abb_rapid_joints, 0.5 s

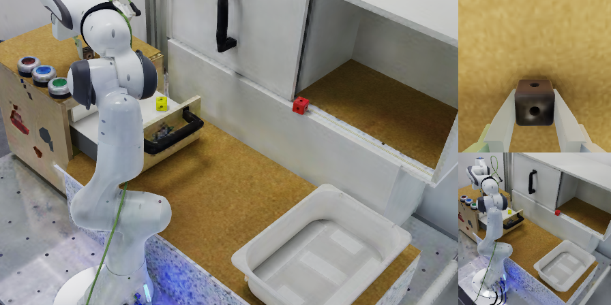R joints 38 20 26 -77 -8 93 27, 552 -335 229, 0 1 -100, -13 -99 -1, 34. Camera -865 636 1242, 49 -59 -64, -74 -67 5
MoveAbsJ [38.0,19.7,26.1,-76.6,-8.0,93.2,27.1], vmax, fine, tool0;
g_MoveTo 34.5;

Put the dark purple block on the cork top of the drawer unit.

MoveAbsJ [38.1,19.8,26.1,-75.9,-8.1,92.6,27.1], vmax, fine, tool0;
g_MoveTo 79.6;
